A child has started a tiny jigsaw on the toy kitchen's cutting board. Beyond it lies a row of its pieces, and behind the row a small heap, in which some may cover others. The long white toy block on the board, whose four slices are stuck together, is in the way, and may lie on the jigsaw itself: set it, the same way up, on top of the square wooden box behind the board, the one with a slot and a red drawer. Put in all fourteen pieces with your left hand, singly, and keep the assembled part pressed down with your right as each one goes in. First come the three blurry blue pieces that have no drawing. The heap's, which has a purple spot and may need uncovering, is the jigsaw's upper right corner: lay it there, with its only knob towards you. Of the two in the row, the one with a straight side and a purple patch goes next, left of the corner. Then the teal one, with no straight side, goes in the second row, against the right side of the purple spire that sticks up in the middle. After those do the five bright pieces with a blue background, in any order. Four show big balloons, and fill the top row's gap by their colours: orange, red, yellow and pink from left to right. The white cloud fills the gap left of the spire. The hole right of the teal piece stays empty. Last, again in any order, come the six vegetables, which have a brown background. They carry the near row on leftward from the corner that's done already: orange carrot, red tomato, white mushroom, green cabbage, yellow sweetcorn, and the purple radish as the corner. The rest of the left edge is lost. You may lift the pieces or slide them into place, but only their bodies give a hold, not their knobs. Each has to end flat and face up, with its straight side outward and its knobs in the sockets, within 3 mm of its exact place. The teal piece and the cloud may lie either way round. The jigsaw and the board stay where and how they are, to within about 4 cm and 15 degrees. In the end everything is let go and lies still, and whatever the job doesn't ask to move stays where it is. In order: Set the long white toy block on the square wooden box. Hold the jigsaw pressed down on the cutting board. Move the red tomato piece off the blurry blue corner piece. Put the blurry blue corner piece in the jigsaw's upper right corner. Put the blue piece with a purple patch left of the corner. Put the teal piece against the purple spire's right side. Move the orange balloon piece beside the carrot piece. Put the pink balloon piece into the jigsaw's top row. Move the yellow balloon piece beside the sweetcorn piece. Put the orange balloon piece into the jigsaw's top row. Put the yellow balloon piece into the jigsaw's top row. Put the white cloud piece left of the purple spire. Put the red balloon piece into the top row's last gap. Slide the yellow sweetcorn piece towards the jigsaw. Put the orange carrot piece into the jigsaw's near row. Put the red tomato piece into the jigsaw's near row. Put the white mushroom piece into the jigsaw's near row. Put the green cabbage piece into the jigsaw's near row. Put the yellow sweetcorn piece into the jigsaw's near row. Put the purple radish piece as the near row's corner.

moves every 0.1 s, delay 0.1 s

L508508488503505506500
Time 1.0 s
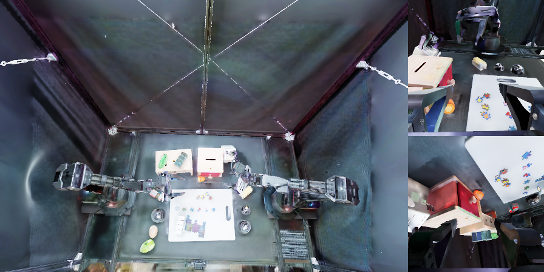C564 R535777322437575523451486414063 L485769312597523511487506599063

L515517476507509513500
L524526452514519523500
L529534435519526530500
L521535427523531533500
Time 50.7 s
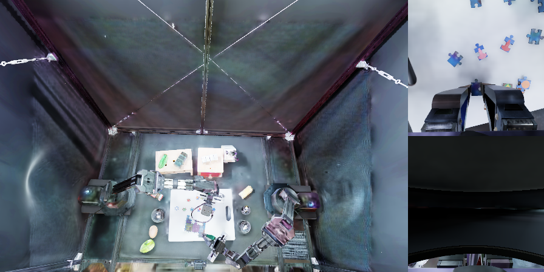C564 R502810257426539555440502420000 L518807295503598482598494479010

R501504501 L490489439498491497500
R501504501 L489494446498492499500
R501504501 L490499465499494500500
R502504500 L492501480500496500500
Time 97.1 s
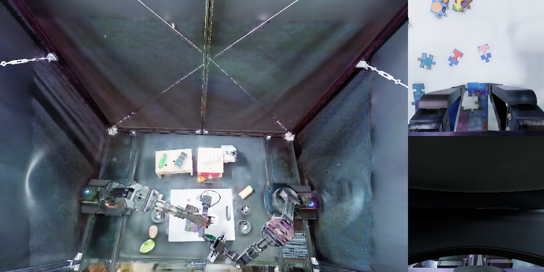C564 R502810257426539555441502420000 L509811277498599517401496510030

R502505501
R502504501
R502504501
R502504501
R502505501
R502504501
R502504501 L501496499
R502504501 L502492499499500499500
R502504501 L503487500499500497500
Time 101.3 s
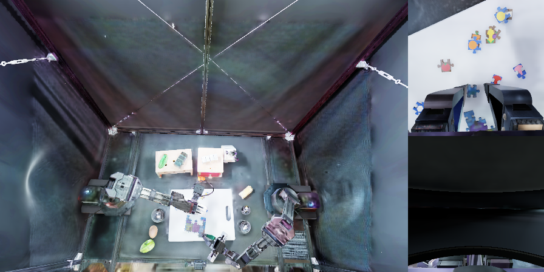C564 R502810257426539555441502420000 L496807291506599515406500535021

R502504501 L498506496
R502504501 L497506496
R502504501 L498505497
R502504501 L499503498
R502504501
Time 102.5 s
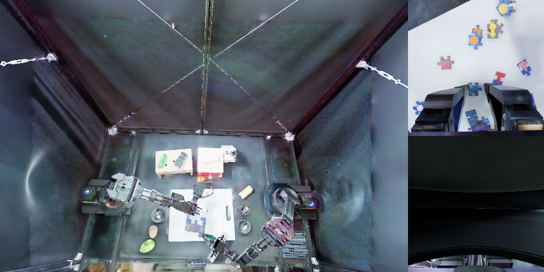C564 R502810257426539555441502420000 L495810290504599515407498536021

R502504501 L496506501501500502500
R502504501 L497507501
R502504500 L498505501
R502504501 L498503501
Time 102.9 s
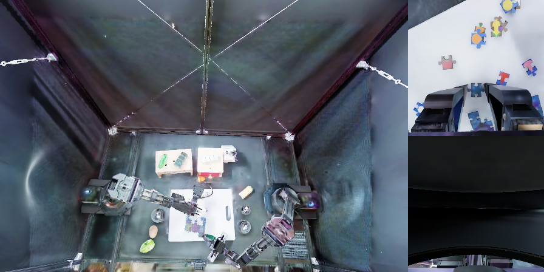C564 R502810257426539555441502420000 L494811290502599516407496537021

R502504501 L498503501
R502504501 L498504501
R502505501 L498504501
R502504501 L498503501
R502504501 L498503501
R502504501 L498504501
R502504501 L498504501500499502486
R502505501 L498504501500499502486
R502504501 L499504501500499501493
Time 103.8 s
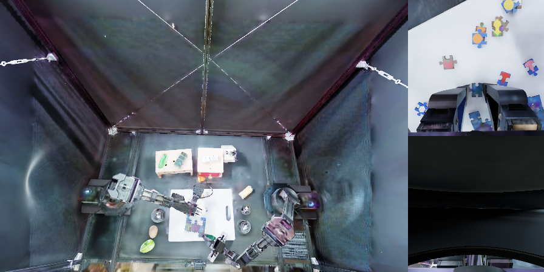C564 R502810257426539555441502420000 L493811290502599516407496537012

R502504501 L500503501
R502504501 L500503501
R502504501 L500503501
R502504501 L501499500500499499500
R502504501 L503494500499499498500
R502504501 L505490499499500497500
R502504501 L506485499499500496500
R502504501 L508480497499498495500
R502504501 L511476495499497494500
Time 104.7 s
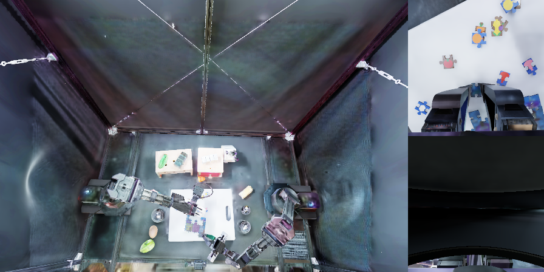C564 R502810257426539555441502420000 L494810290503599516407497537010

R502504501 L517477486498493494500
R502504501 L523479478498490494500
R502504501 L526483470498487496500
R502504501 L527489465498485498500
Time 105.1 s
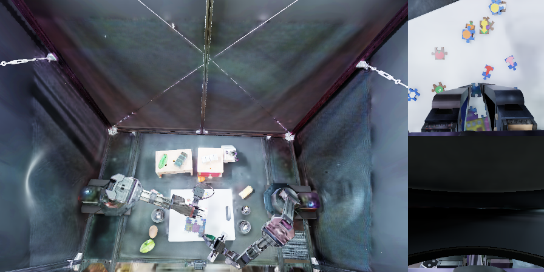C564 R502810257426539555441502420000 L498805285506599515404501528010

R502504501 L522496467499485500500
R502504501 L518501471499486501500
R502504501 L509505482500491502500
R502504501 L504506491501494502500
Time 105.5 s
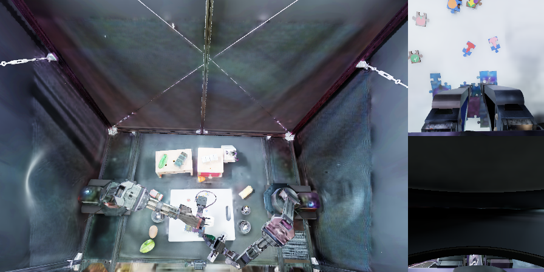C564 R502810257426539555441502420000 L504806274502599515401500511010

R502504501 L501505498501497502500
R502504501 L500503500
R502504500 L501501501
R502504501 L501500501500499500500
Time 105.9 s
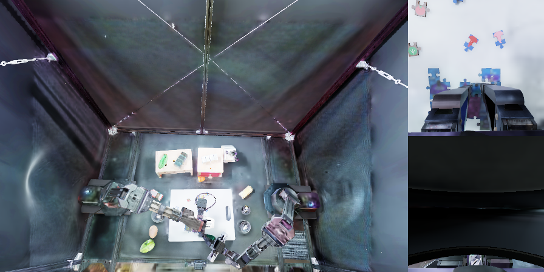C564 R502810257426539555441502420000 L503809273498599516400497508010

R502505501
R502505501
R502504501 L501498501
R502504501 L501497501
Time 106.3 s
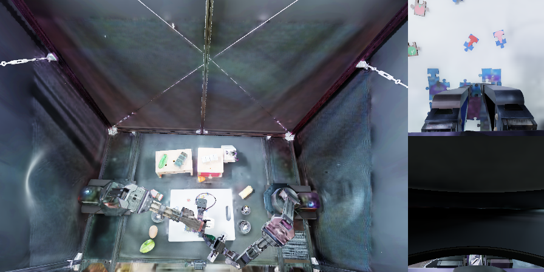C564 R502810257426539555441502420000 L503809273497599516400496508010

R502504501 L501497500
R502505501 L501498500
R502504501 L502498500
R502504501 L502498500
R502504501 L502498500
R502504501 L501498500
R502504501 L501498500
R502504501 L501498500
R502504501 L501498500
R502504501
R502504501
R502504501
R502504501
R502504501
R502504501
R502504501
R502504501
R502504501
R502504501
R502504501
R502504500
R502504501
R502504501
R502505501 L500502499
R502505501 L500503500
R502504501 L499503501
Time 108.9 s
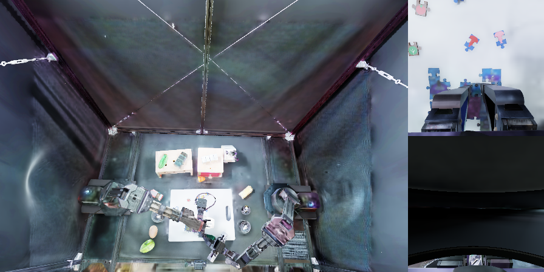C564 R502810257426539555441502420000 L503809273498599516400496508010

R502505501 L499503501
R502504501 L498503501
R502504501 L498503501
R502504501 L498503501
R502504500 L498503501
R502504501 L498503501
R501504501 L498503501
R502504501 L497503500
R502504501 L498502501
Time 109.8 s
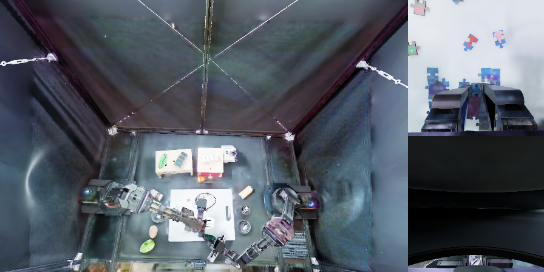C564 R502810257426539555441502420000 L503809273498599516400497508010

R502504501 L499502501
R502504501
R502504501
R502504501
R502504500
R502504501
R502504501
R502504501 L500501500500500501510
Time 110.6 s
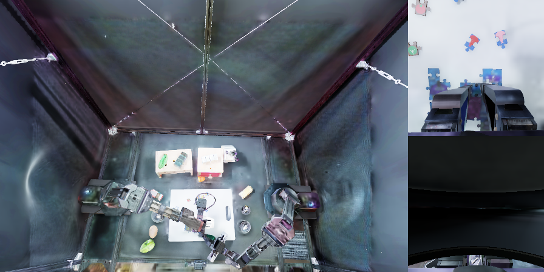C564 R502810257426539555441502420000 L503809273498599516400496508010

R502504501 L500500500500500501510
R502505501 L500501499500500500507
R502504501
R502504501
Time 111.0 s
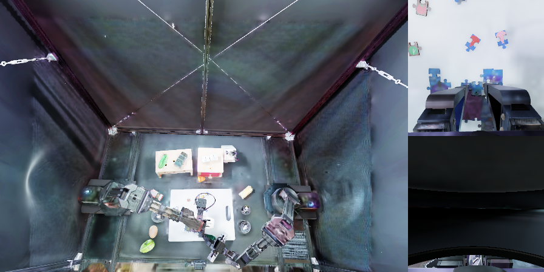C564 R502810257426539555441502420000 L503809273497599516400496508019

R502504501
R502505501
R502504500
R502504501
R502504501 L501497500
R502504501 L502493499500500499500
R502505501 L504488501499497497500
R502505501 L506482503499495496500
R502504501 L506481514498483496500
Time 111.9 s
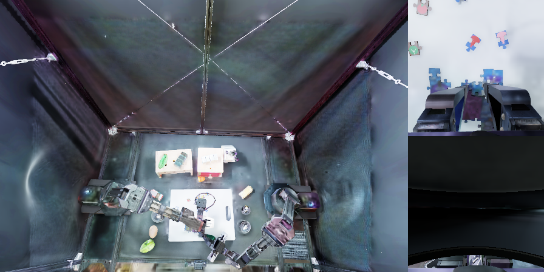C564 R502810257426539555441502420000 L503809273497599516400496506019

R502504501 L505482525498473496500
R502504501 L505484541497459496500
R502504501 L504486552497449497500
R502504501 L501488558497444498500
